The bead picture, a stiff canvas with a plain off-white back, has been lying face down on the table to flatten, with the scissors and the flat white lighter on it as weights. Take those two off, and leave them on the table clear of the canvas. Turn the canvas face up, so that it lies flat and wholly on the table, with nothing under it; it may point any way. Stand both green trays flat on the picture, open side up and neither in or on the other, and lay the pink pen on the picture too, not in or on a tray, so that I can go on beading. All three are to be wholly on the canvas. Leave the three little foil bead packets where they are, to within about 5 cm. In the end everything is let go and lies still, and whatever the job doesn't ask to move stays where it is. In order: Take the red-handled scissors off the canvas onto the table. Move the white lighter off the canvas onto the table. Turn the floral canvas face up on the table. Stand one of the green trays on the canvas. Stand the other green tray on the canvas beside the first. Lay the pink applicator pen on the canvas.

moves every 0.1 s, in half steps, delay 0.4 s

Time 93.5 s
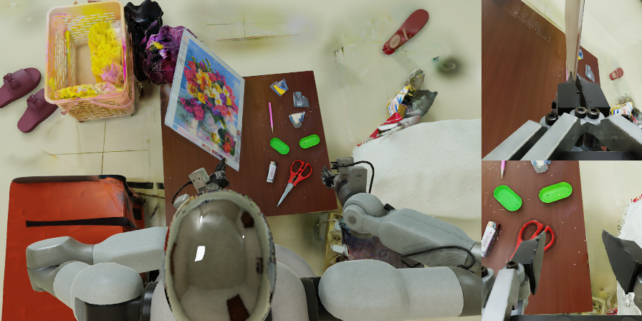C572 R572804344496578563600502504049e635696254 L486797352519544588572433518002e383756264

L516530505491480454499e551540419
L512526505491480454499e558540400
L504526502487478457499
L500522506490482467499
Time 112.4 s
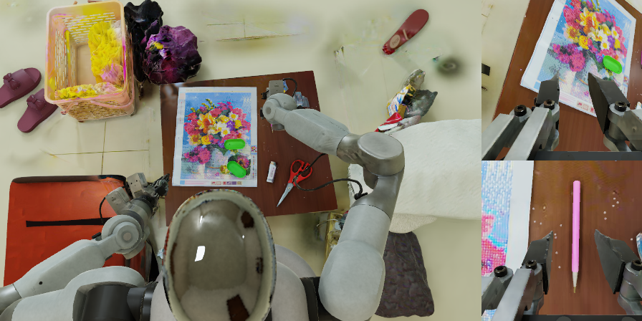C572 R527840407498592539600499507036e583728321 L439807340516571569584453529025e360721232

R502496506
R502496506
R502496504
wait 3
R502522504
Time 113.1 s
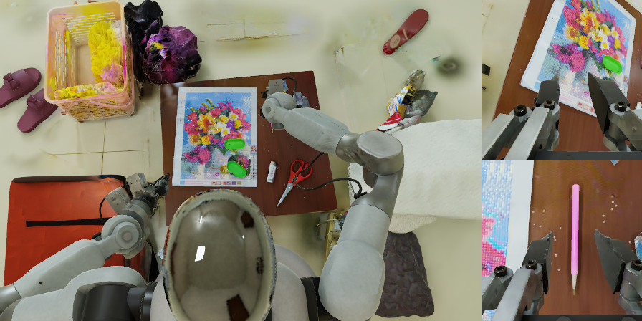C572 R527839407498592539600499507036e582728322 L439807340516571569584453529025e360721232

R503544508500502500500
R504552502
R504544498
R504524498500502500464
R502510498500500500464
R500504498500500500474
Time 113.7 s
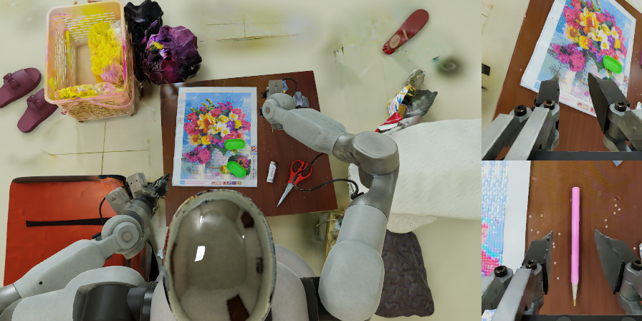C572 R527845409498592539600499506036e580730322 L439807340516571569584453529025e360721232

R500502498500500500493
R500502498500500500495
R500502498500500500495
R500502498500500500495
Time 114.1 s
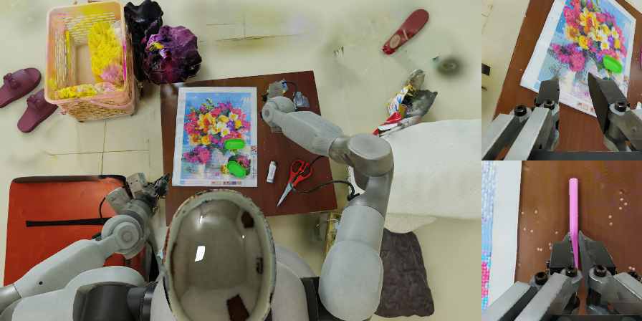C572 R528847409498592540600499506006e578732322 L439807340516571569584453529025e360721232

R500504498
R500504498
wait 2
R500478498
R498454498
R466440502
R434442502
R398466496500496502495
R379482496
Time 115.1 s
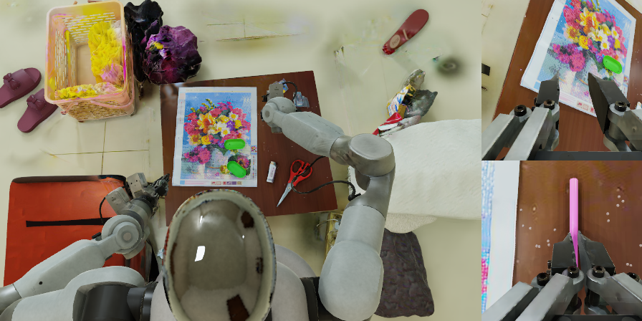C572 R528846408499592539600499505006e579731322 L439807340516571569584453529025e360721232

R390506497500496502495
R412524498
R458544499
R486550501
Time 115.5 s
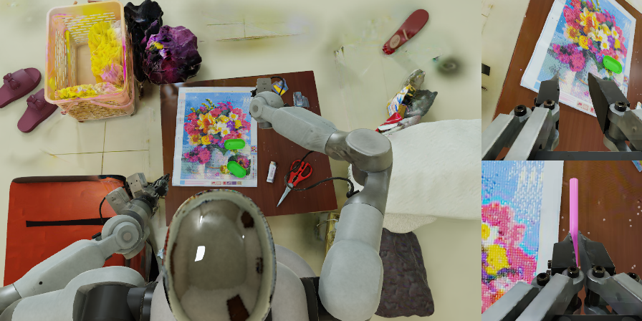C572 R512837408499592540600499506006e573730324 L439807340516571569584453529025e360721232

R506540502
R506526502
R498510502500500500517
R500504500500500500517
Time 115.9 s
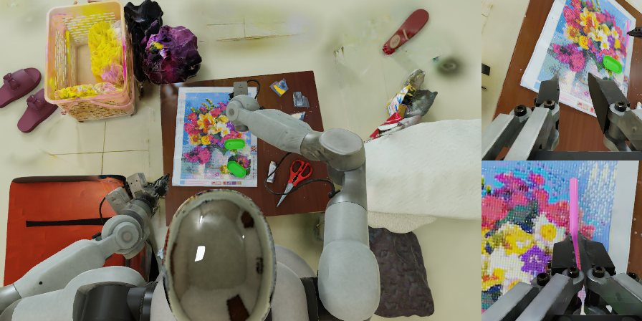C572 R500844407497592540600500508006e562733326 L439807340516571569584453529025e360721232

R500502500500500500515
R500502500500500500506
hold
hold
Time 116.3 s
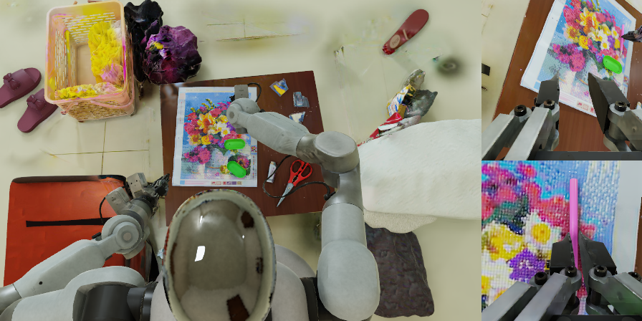C572 R500847408498592540600499507012e559735325 L439807340516571569584453529025e360721232

hold
hold
hold
hold
